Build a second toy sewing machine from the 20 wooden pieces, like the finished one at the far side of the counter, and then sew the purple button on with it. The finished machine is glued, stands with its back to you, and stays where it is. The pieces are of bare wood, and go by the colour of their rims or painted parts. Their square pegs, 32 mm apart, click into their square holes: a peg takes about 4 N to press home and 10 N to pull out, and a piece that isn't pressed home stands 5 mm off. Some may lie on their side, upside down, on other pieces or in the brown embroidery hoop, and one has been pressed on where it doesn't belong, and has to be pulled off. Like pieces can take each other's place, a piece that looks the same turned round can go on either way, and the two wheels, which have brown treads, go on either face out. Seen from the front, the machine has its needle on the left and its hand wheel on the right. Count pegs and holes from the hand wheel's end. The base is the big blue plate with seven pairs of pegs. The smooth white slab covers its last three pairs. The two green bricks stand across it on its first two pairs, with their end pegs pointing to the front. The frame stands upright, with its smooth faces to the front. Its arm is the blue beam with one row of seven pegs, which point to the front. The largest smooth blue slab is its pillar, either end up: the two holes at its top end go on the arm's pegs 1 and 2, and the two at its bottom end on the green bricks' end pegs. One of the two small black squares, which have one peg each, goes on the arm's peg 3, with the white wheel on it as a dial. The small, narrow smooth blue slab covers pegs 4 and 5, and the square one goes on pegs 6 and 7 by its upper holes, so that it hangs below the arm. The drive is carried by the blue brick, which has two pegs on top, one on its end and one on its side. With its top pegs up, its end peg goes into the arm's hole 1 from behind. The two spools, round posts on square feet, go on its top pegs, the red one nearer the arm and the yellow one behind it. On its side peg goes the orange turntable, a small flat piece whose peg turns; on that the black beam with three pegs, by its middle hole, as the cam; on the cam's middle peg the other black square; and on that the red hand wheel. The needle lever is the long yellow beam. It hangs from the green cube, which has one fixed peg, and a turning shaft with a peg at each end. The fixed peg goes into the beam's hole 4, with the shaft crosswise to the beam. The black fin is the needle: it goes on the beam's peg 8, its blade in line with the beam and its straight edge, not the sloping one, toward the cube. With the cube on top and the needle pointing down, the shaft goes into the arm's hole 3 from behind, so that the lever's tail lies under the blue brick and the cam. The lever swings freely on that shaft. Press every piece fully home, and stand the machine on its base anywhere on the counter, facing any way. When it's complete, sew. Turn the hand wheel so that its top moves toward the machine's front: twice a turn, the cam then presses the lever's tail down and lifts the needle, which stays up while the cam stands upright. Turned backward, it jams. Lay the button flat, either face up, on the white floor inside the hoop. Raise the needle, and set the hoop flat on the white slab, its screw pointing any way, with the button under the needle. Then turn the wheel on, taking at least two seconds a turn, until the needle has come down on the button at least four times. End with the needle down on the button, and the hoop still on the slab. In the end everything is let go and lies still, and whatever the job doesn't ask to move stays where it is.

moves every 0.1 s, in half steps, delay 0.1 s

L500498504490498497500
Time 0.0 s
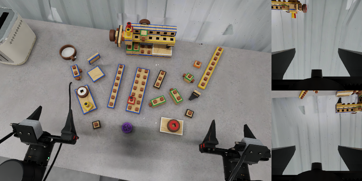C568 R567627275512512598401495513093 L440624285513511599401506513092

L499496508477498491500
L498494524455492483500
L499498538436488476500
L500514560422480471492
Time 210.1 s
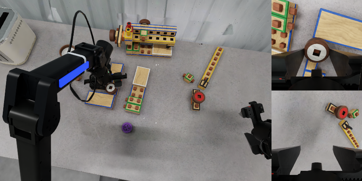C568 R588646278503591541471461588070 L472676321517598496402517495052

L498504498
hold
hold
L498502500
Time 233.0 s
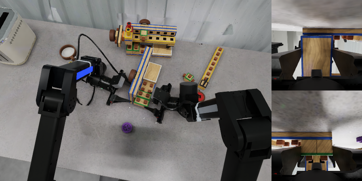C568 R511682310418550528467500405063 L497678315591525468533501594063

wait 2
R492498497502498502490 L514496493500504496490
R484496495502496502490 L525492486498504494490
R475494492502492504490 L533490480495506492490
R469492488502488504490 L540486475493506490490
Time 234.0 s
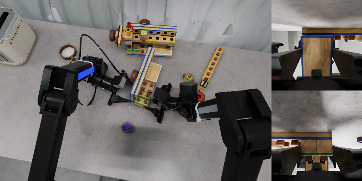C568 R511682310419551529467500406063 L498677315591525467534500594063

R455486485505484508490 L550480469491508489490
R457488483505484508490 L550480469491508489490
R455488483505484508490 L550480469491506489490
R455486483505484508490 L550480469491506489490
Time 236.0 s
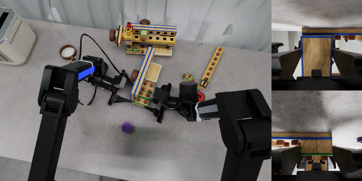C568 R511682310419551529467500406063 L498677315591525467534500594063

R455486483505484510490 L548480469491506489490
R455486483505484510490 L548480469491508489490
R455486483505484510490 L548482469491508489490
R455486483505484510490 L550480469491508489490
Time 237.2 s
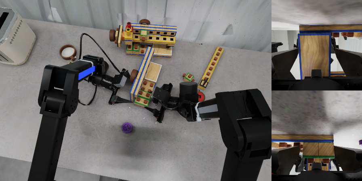C568 R512683311421554530465501406071 L499676316592523468534498594080

R554440470498498504500 L431480511495498512500
R574416461496502500500 L409456518495496518500
R583392476488514495500 L389426511492490537500
R580386493479522491500 L382406500491486551500
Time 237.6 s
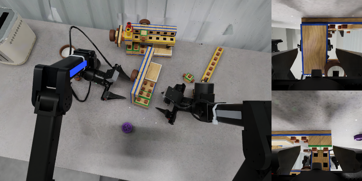C568 R528672307428560534458500409070 L487667320591529471530501595081

R566380528476532494493 L371414483488474567500
R556382552474538498494 L362436469485464575500
R545388575474546502493 L347462458483446579500
R540392584476550506500 L343472452485432579500
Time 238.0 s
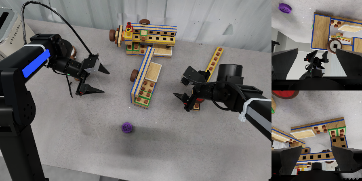C568 R541653316442571541439496421064 L468650316581557484512511599081

R538402596479560509494 L338486449489416577500
R541416604479568511500 L336494447495406573500
R551452611479578511495 L344504444500400564500
R558480614483584513500 L350508446506396556500
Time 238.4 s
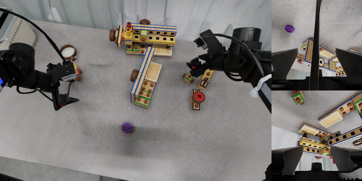C568 R552637337464577553412491453058 L442644305551585514459509591081

R569530602485586511500 L373512454511408543500
R576562587489582509500 L389510463512420535500
R578592559490572505500 L418510473510442525500
R577602543494562502500 L437508480507458520500
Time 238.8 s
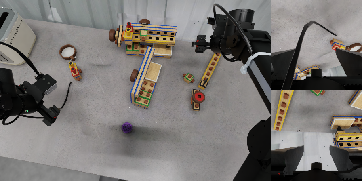C568 R567645354495583556401490506055 L424646296517592536420491560081

R578608523496554498500 L457506491505474514500
R575612511496548496500 L468502496503484510500
R564604496496538496500 L474500500501490510500
R553598486496530498500 L476500498501492510500
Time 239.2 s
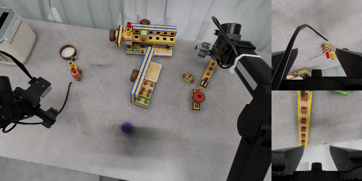C568 R585670355522586545410500543055 L421647294510591540414487550081

R534568496500518500500 L476500498501492510500
R516546507502510504500 L476500498501492508500
R499520512504502506500 L482500499500494506500
R489504515507498508500 L490500499
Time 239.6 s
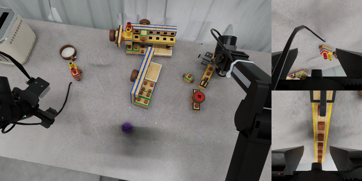C568 R592680353529587540415505552055 L419647294507591541414485548081

R487496515507496508500 L496500500
R485498513507496508500
R485498513505496508500
R485498513505496508500
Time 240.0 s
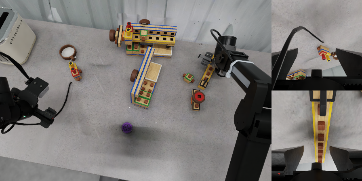C568 R593680353530586541415505552055 L418647294505591541413483547081

R487500509505496508500
R490502503502498506500
R494502502
hold
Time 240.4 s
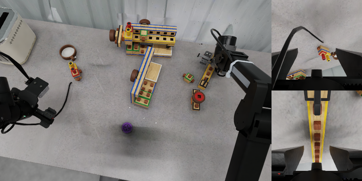C568 R591680354527587542414501551055 L418647294505591541413483547081

hold
hold
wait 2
R504512504
R509524509
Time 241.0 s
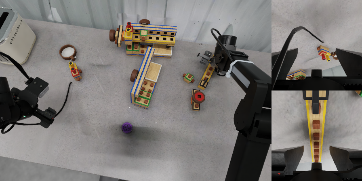C568 R591680355526586543414501551055 L418647294505591541413483547081

R513534513
R513534515
R515524511
R511516507
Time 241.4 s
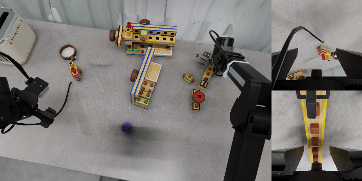C568 R592686357526587543414500551055 L418647294505591541413483547081

R506508506500500500460
R504502504500500500460
R504500500500500498460
R504502498500498498469
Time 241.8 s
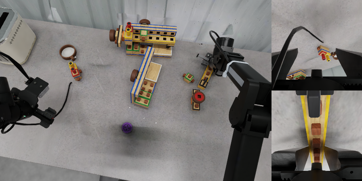C568 R593687358526587543414500552031 L418647294505591541413483547081

R504500498500498498469
R504500500500500498469
hold
hold
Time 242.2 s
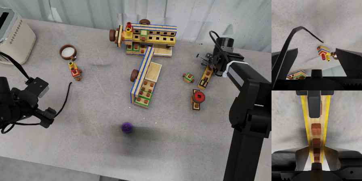C568 R593688358526587543414500551031 L418647294505591541413483547081

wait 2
R502482500
R500464502
R478426493500502502490
R453392491502504502490
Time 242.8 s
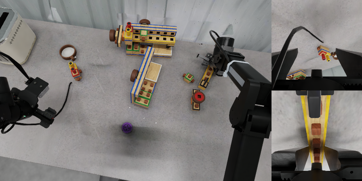C568 R593686357526587541414501551031 L418647294505591541413483547081

R414390474502510502490
R383414456500514502490
R371458430498516502490
R381478422502520502490
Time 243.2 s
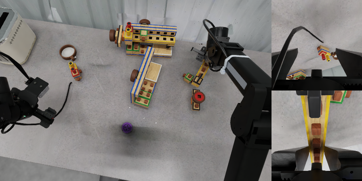C568 R577669351528587540416501555031 L418647294505591541413483547081

R418512435504518500490
R449532457508516499490
R483538481506510500490
R496526498506506500490
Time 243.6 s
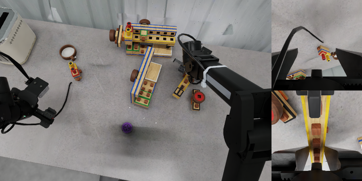C568 R561673339531587537420502560031 L418647294505591541413483547081

R501508508506504500490
hold
hold
R500496502
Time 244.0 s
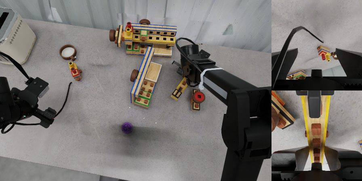C568 R561676339531587539421501561031 L418647294505591541413483547081

hold
hold
hold
hold
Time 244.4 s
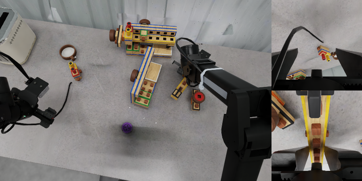C568 R561676339532587539422501562031 L418647294505591541413483547081

R498500500
R496504498
R496504498
R496506498
R496506498
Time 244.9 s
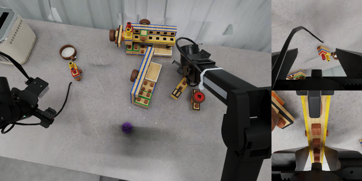C568 R561675339532586539422501563031 L418647294505591541413483547081

R496508496
R496506496
R496506498
R496506498
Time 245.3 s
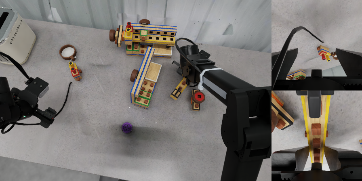C568 R561676339532586539422501563031 L418647294505591541413483547081

R498506498
R498504500
R498504498
R498504498
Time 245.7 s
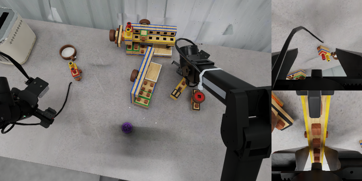C568 R561676339532586539422501563031 L418647294505591541413483547081

hold
R500504500
hold
R500504500
hold
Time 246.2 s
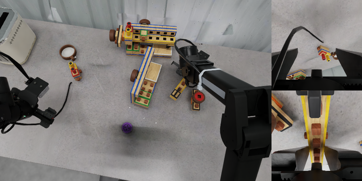C568 R561677339532586539422501563031 L418647294505591541413483547081

R500506500
R498510498
R498508498
R498506498
hold
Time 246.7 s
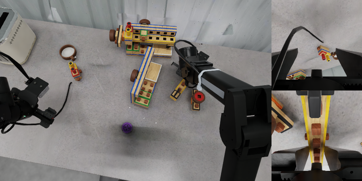C568 R561678339533586539422501563031 L418647294505591541413483547081

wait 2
R495520486494498504490
R494538474486498505490
R493550462480498507490
R493562448475496510490
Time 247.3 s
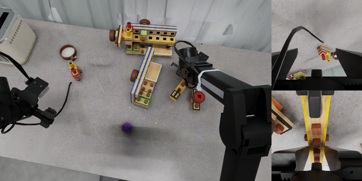C568 R561680339532586538422501563031 L418647294505591541413483547081

R491552453479496509490
R489550455479496509490
R491548454479496509490
R489548455477496510490
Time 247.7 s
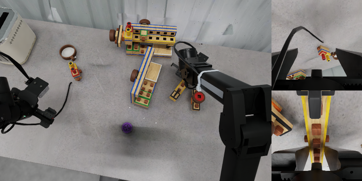C568 R561680339532586539422501563031 L418647294505591541413483547081

R489548455477496510490
R489548455477496510490
R489550455479496509490
R489550455479496509490
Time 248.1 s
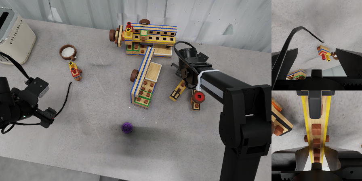C568 R561680339532586539422501563031 L418647294505591541413483547081

R489548455479496509490
R489548455479496509490
R489548455477496510490
R495502482490498505490 L513498513502506498500
R501454508504500500490 L526494528504512498500
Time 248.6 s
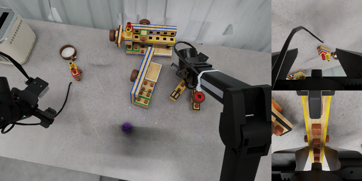C568 R561680339532586539422501563031 L418647294505591541414484548081

R505414508500502502490 L562482556510526495495
R513376515500506504490 L589474576515538491495
R516352505497510508490 L616470583517546487489
R521356483489510513490 L628472580517548487492
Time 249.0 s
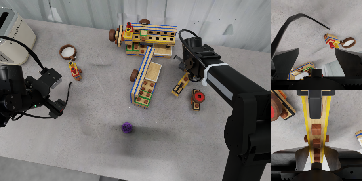C568 R561664340531587538423500564031 L430644305515589544423483561076

R519360459483510519490 L641474567517548487488
R519362449483510523490 L644476559515548487491
R490390447487518545490 L647476544515546487487
R463420448488526565490 L651478536515546485491
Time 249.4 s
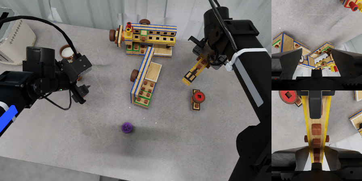C568 R565638336522593530428494569031 L456640317536582544443482580060

R422498469489536573490 L654482522513546485493
R395558491488542567490 L655484514511544485500
R382596498488542557490 L650490500511542487500
R382600498489542547490 L646492494509540487500
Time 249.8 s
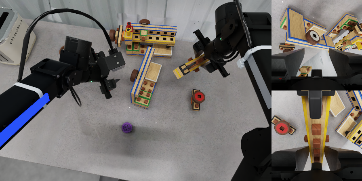C568 R552639331489597522452475584031 L485637321554576537466479592052

R399586491488540537490 L624500490507532487500
R413574486488536531490 L604504489505524490500
R439552486491528521490 L566512496504514494500
R459534489493520514490 L540514505502506496500
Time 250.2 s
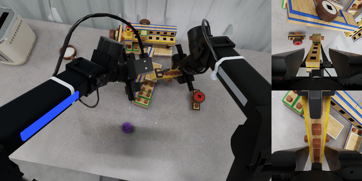C568 R534656328474595518477475594031 L507638319565571529483477596052

R480512497497510508490 L516510507
R492502499498504506490 L508504503
R496498498 L504498502
R498498498
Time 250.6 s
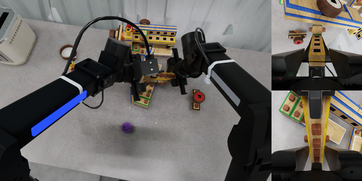C568 R531660328471594519484476596031 L510640319566570528484476596052

R498496496
R498496496
R498498498
hold
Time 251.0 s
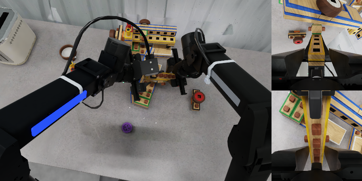C568 R530660327471594518484476596031 L510640320566570528484476596052

hold
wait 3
L510512503
L520524507
L531534510
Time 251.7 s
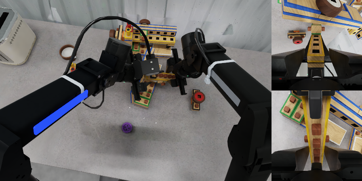C568 R530660327470594518484477596031 L511641320566570528484476596052

L531534514
L523524515
L515518513
L507508510502498502460
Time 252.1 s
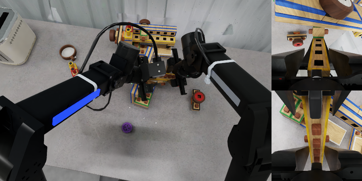C568 R530660327470594518484477596031 L517647321567569527485477596052

L502504506502500502460
L498502502500500502462
L498502500500500502470
L498504498500500502470
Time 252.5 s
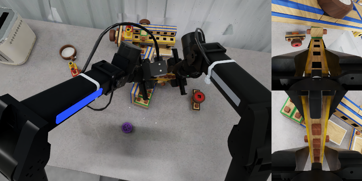C568 R530660327470594518485477596031 L518647322566569528485476596031

L498504500500500502470
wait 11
R500500500500500500519
R500500500500500500519 L498502498
R506484498500500500517 L500496500490494499490
R511470491 L512476505483492491490
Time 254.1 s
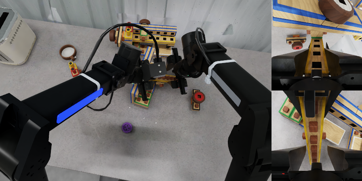C568 R530659328470594519485476596047 L516649322564572527484478596031

R528438472506488504500 L518468503459478487490
R541416455514476507500 L520472495437466484490
R547434423539450509500 L517482481417454487490
R541466399559428512500 L514486475409448490490
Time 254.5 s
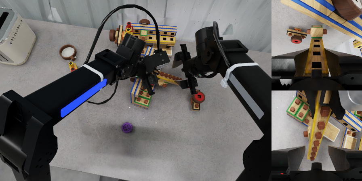C568 R536646322465590524478467592049 L519646322563575517468505595031

R523498392573422509500 L512484469405444494490
R509508401582424503500 L510484467406442496490
R489516421576438497500 L506484464406440502490
R480518439568450496500 L505484462406440506490
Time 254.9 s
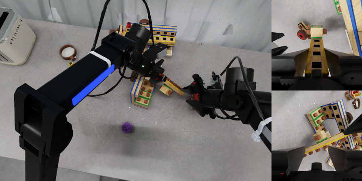C568 R541646301447575539449435556049 L521645318561579496439550562031

R478516475544470497500 L504486464416446510490
R480512503524484498500 L502488468424450509490
R489504513512494499500 L502492476446464508490
R492504503504496500500 L503496484462474505490
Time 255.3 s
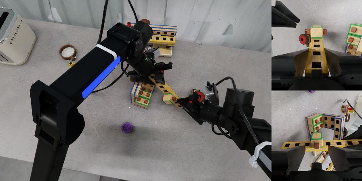C568 R538649296441566547441425530049 L521644312558578477422561511031

R496502500 L503494492480486499490
L506490498492494497490
L506488500498498494490
L504490502498498494490
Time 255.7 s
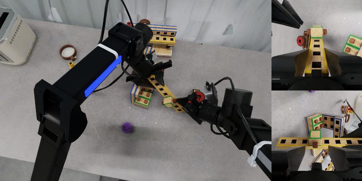C568 R537650296440565547441425529049 L521644310558577473419559497031

L504490502
L504490502500500494490
L504492502
L504494502
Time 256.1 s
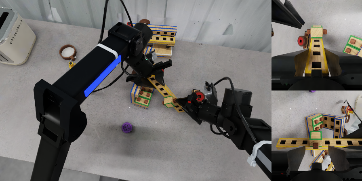C568 R537650296440565546440425529049 L521644310559576473420560496031

L502494502
hold
hold
hold
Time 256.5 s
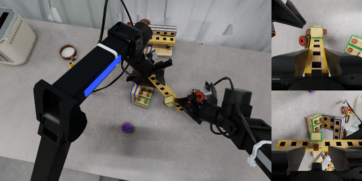C568 R537650296440565546440425529049 L521643310560576473421561497031

hold
R490512507
R479522515
R473530522
R476534524
R481528521
